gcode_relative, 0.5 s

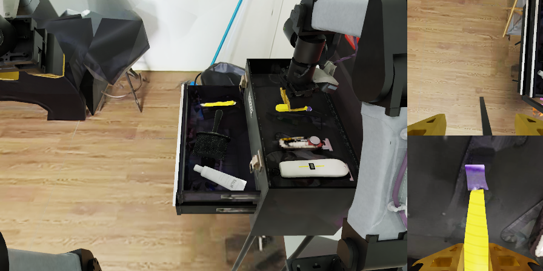R 399 -232 62, -7 0 -100, -99 -11 7, 15. L 276 271 305, 44 -1 -90, -1 -100 0, 52. Camera -79 45 563, 62 -6 -78, -10 -100 0

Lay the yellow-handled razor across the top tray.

T1 G91 G1 X-27.2 Y0.0 Z-23.4 A-4.3 B0.0 C-4.3 S9.2
T2 G91 G1 X0.0 Y0.0 Z0.0 A0.0 B0.0 C0.0 S52.4
